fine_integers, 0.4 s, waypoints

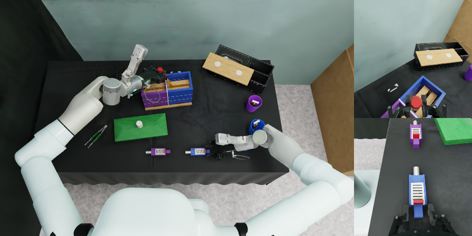R 343 -185 31, -1 77 -64, 100 1 0, 34. L 618 27 260, 61 -63 -48, -63 -75 18, 19. Camera 46 -43 1177, 37 0 -93, 0 -100 -1
34320,-18506,3065,-16911,-17040,-7891,3407,61793,2658,25967,22413,-6856,12248,1870

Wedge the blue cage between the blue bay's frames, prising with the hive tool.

34248,-18387,1687,-16887,-17082,-7872,3382,62297,2687,25133,22430,-6841,12220,0
